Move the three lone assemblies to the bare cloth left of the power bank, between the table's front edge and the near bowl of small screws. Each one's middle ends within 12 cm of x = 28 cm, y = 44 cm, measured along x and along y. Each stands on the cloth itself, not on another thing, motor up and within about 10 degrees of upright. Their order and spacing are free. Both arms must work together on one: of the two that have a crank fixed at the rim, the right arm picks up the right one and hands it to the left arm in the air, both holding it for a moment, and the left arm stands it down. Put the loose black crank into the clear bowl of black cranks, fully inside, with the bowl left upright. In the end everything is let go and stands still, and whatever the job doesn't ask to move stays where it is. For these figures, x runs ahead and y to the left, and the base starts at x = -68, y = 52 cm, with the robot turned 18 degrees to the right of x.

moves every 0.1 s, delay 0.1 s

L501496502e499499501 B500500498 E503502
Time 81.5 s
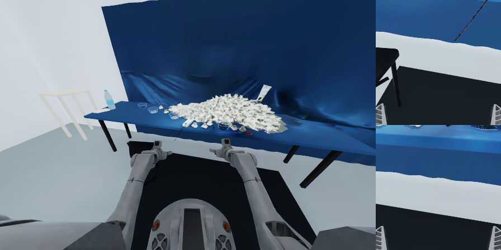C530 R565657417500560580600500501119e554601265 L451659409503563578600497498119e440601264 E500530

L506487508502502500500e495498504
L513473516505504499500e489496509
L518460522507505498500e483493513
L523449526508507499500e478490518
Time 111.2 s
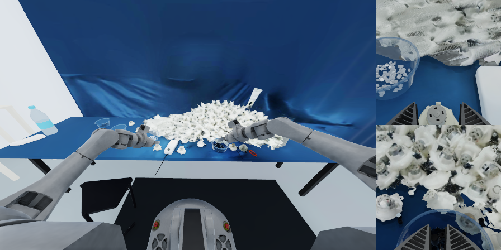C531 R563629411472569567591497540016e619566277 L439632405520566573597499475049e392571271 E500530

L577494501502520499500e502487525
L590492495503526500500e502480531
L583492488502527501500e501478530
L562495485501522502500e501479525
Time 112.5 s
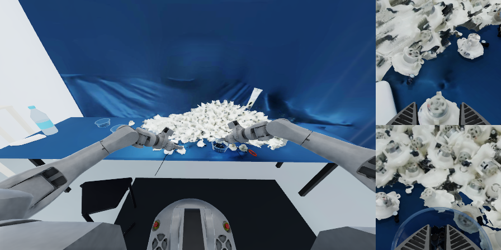C531 R564633411473569568592497540016e619567277 L485636398551566555575498434049e395562286 E500530

R498523500 L506512511
R498516500 L505511509
R498511500 L504508506
R498508500 L503505505
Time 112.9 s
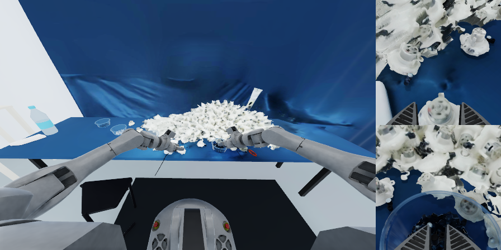C531 R564642411474569568592496539016e617570276 L487642401551566555574498433049e398564288 E500530

R498503500500500501514 L502503503500500501460
R498501500500500501511 L501501502500500501460
R499500500500500500510 L499500501500500501470
L499501500501500500471
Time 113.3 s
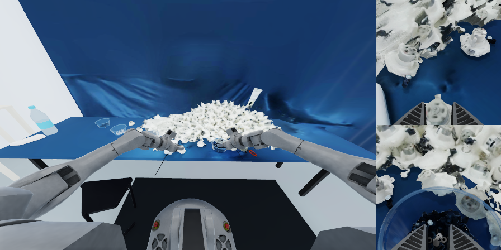C531 R564643411473569568592497539024e617571276 L488642402551566555574498433030e399565289 E500530

L499501500501500500471
L499501500500500500471
R499494500 L499498500
R500489500 L500494500
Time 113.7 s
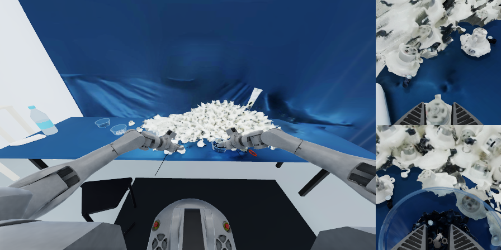C531 R563643411473569567592497540024e617571276 L488642402551566555574499433029e399565289 E500530

R500483501501500500514 L500481500
R501481502501500500514 L501471500
R500484502500500501508 L501471500
R501489502 L502483500
